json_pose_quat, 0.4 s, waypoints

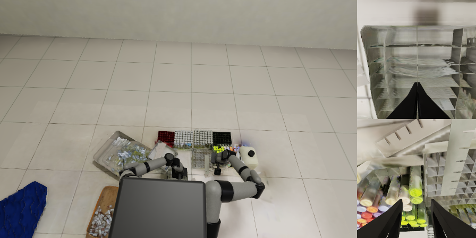R 438 -284 109, 26 -2 -97, 10 99 1, 35. L 308 -22 59, -20 0 -98, -3 100 1, 0. Camera -159 -18 1471, 57 2 -82, 5 -100 2
{"right": {"position": [0.438, -0.284, 0.109], "rotation": [0.129, 0.050, 0.990, -0.003], "gripper": 0.035}, "left": {"position": [0.308, -0.022, 0.059], "rotation": [0.101, 0.016, -0.995, -0.001], "gripper": 0.000}}

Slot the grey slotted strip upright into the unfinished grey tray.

{"right": {"position": [0.439, -0.284, 0.110], "rotation": [0.129, 0.049, 0.990, -0.002]}, "left": {"position": [0.308, -0.022, 0.049], "rotation": [0.104, 0.015, -0.994, 0.004]}}
